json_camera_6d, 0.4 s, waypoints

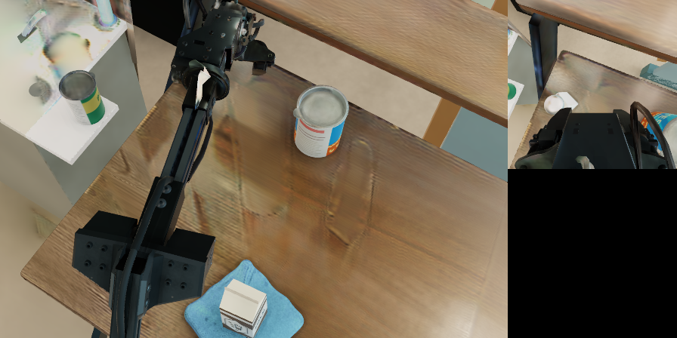R -22 -139 809, 6 4 100, 98 16 -7, 44. Camera 765, 0 -46 -89
{"arm": {"position": [-0.022, -0.139, 0.809], "rotation": [0.165, -0.986, 0.030, 0.984, 0.163, -0.066], "gripper": 0.044}}

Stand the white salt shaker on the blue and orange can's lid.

{"arm": {"position": [-0.054, -0.156, 0.812], "rotation": [0.162, -0.986, -0.032, 0.983, 0.164, -0.077], "gripper": 0.045}}
